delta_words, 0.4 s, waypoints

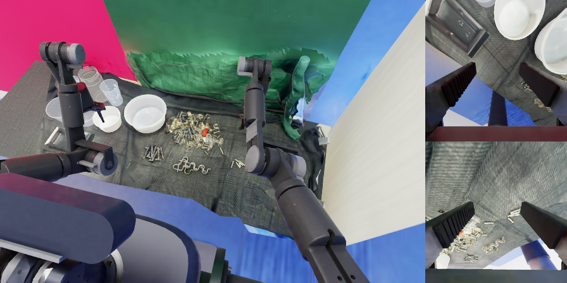R 147 879 548, -8 99 -14, 46 -9 -89, 75. L -474 803 553, -3 100 -6, 87 5 48, 73. Camera 965, 0 86 51, 100 0 0

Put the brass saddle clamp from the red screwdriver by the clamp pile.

R left 20 down 12 away 48 tipaway 5 cw 17 tipright 4 L tipaway 0
